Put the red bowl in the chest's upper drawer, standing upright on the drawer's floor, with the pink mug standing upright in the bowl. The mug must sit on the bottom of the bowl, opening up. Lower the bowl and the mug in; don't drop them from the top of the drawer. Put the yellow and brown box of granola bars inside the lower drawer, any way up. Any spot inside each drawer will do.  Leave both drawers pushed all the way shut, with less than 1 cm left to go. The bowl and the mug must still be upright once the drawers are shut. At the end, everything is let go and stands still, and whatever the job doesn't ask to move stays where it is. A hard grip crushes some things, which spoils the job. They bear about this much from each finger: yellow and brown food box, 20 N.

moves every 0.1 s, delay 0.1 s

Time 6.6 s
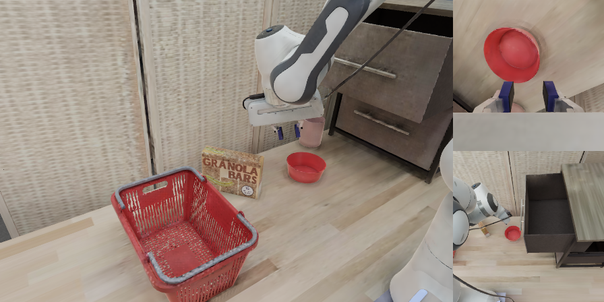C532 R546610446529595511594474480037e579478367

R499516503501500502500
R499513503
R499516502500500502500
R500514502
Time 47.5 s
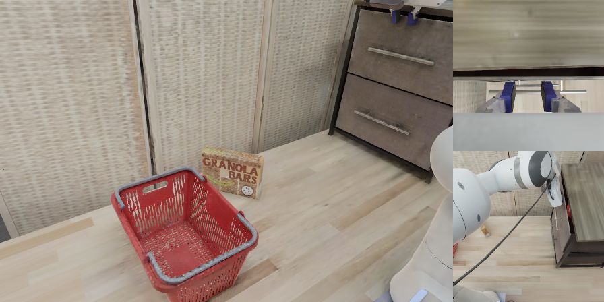C532 R620531474540588526446499584033e601470341

R503500503
R503500503
R503500503
R503500503
R503500503
R503500502
R503500502
R496502498
R488504494501500500500
R482510489505504500500
R481514486508507500500
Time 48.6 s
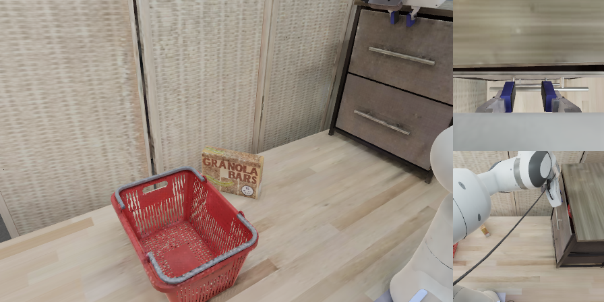C532 R616533473540587528447497585033e601470339

R485521486512510499500
R487524487514512500500
R487526487515513500500
R487525487515513500500
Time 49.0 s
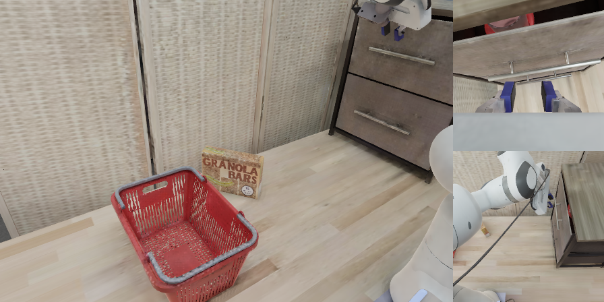C532 R610542467545582537463480591033e601470334

R489525489515512500500
R489527490516512500500
R493528492516512500500
R493528493516512500500
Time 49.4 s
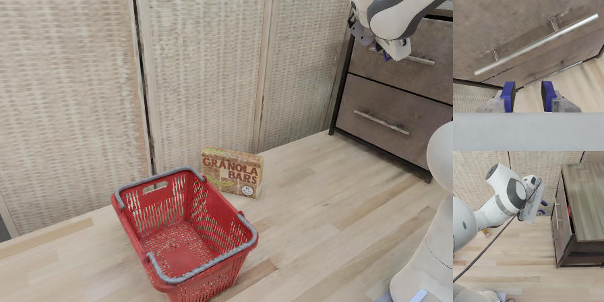C532 R606553463552572545479459589033e600470333

R495531497516512501500
R497532499516512501500
R501533501516512501500
R504533503516512502500
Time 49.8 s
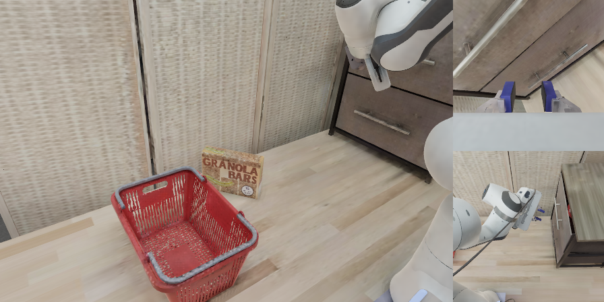C532 R604566462559563551496440580033e597470339

R507532504517511502500
R508532504516511502500
R510531505516511501500
R511530506517512502500
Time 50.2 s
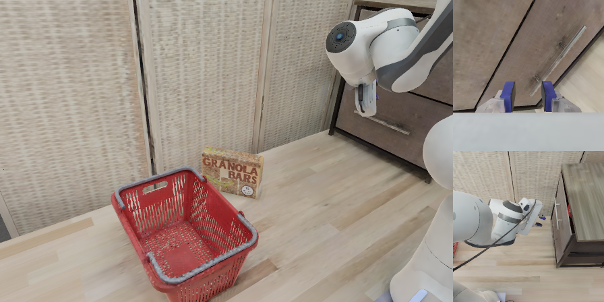C532 R608580463566553553511423563033e594471351

R511531507517511502500
R512530506516511502500
R512530507517511502500
R513529508517510502500
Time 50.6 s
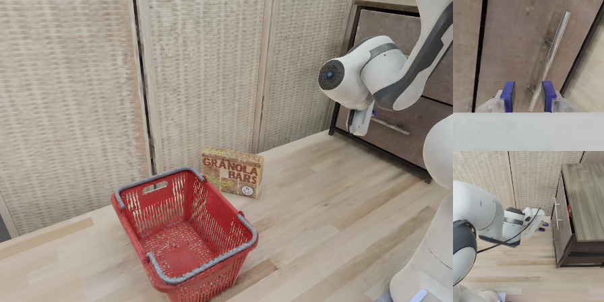C532 R614593465573543553524411540033e592475365

R507518506510505501500
R508513506506504501500
R511509507507505502500
R512513506506504500500
